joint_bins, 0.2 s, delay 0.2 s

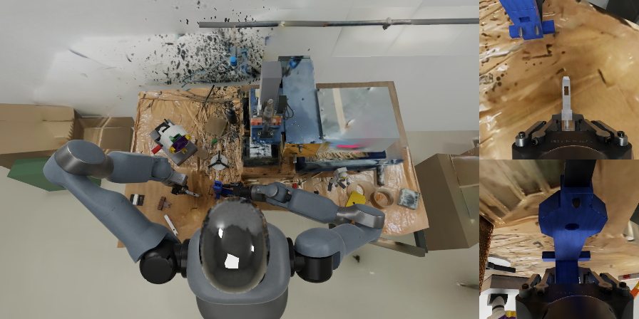R joints -32 43 -45 110 -148 12 13, 310 89 29, 20 85 -49, -97 23 0, 34. L joints 117 50 -37 -114 -40 4 23, 309 252 14, -7 -18 -98, -94 34 0, 16. Camera -16 -15 1283, 36 1 -93, -1 -100 -1

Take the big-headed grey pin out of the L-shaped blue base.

128 128 128 128 128 128 128 45 127 128 128 128 128 128 128 0
